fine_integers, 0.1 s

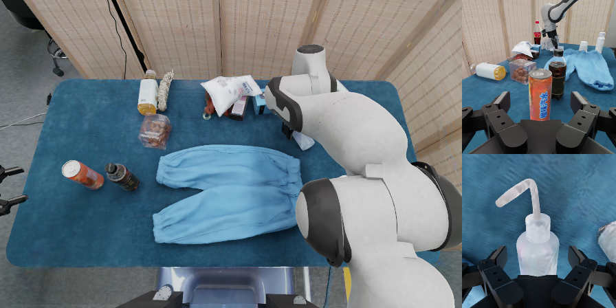R 648 -267 31, -28 -14 -95, 46 -89 0, 80. L 397 566 172, 43 -87 -24, -90 -44 0, 78. Camera 229 -20 847, 37 0 -93, 2 -100 0
64759,-26662,3063,29461,7237,-4730,8013,39684,56612,17197,17475,-10928,13709,7803

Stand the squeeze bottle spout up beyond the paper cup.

65062,-26507,2647,29427,7209,-4729,8043,39692,56611,17193,17477,-10921,13705,7817
